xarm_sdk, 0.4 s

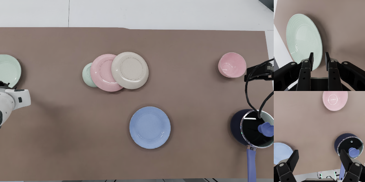R 566 -377 328, 2 -4 -100, -15 -99 3, 88. L 589 582 66, 42 48 -77, -50 -58 -64, 28. Camera 459 6 755, 17 -2 -99, 0 -100 2
right.set_servo_cartesian([565.6, -377.4, 328.2, 178.1, -1.6, -8.3])
right.set_gripper_position(850)
left.set_servo_cartesian([588.7, 581.8, 65.9, -140.1, -0.1, -40.7])
left.set_gripper_position(275)

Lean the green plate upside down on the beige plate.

left.set_servo_cartesian([604.8, 600.8, 32.5, -140.2, 0.0, -40.7])
left.set_gripper_position(271)
